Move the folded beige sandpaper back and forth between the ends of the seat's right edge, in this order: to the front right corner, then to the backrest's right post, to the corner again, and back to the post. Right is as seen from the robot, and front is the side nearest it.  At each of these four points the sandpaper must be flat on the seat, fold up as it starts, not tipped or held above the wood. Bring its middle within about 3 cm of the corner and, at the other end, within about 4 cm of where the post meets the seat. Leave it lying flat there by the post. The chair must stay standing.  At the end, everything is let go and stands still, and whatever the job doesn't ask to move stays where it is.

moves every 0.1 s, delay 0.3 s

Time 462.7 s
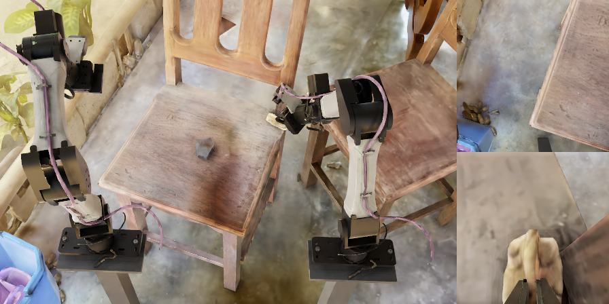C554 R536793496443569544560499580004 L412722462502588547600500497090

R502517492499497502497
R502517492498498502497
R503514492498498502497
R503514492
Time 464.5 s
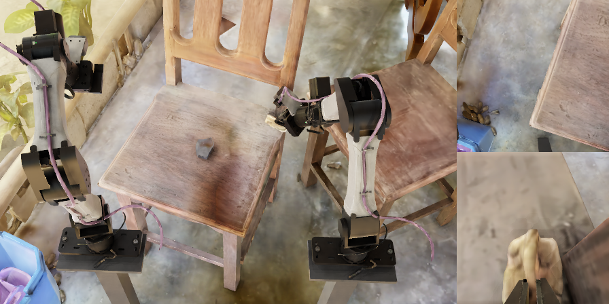C554 R536795496439568542557501582004 L412722462502588547600500497090

R480479460499502502497
R478483458499503502497
R479484461501504502497
R480484464502505503497
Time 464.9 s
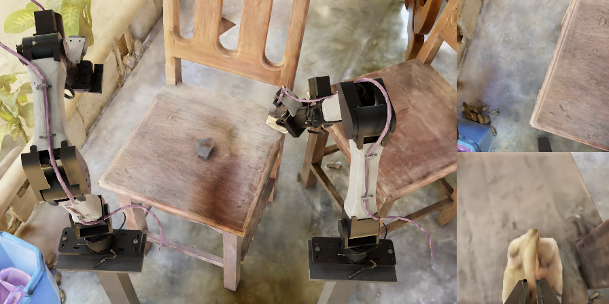C554 R534790488442570542559500581004 L412722462502588547600500497090

R481484466503506503497
R482485467503506504497
R482485467503506504497
R483485467503507504497
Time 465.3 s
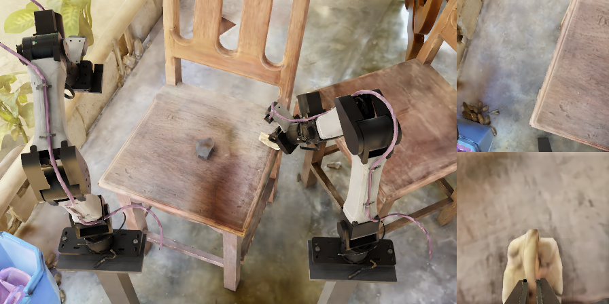C554 R529790473444571542561501579004 L412722462502588547600500497090

R483485466503507504497
R484486466503507504497
R485487466503507504497
R486488466502508504497
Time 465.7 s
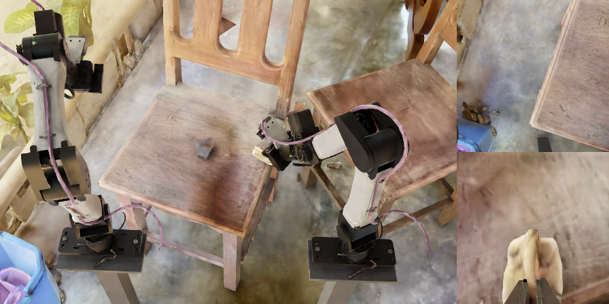C554 R524790461445571544563500578004 L412722462502588547600500497090

R486489466502508504497
R487489466502509504497
R489491467501509504497
R491492467501510504497
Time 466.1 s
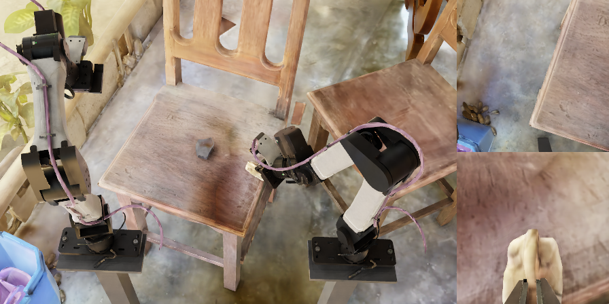C554 R518789446446570546565499576004 L412722462502588547600500497090

R493493469500510503497
R495495468500510502497
R497496469499510502497
R499498469499510501497
